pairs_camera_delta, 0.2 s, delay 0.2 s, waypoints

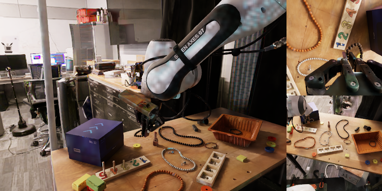R 8 140 708, -15 89 43, -71 -40 57, 7. Camera 466, -3 -97 -25

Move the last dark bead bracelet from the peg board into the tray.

position x=+70 y=-16 z=+30 rotation rx=+0.1 ry=-0.9 rz=+1.7 grip=-7
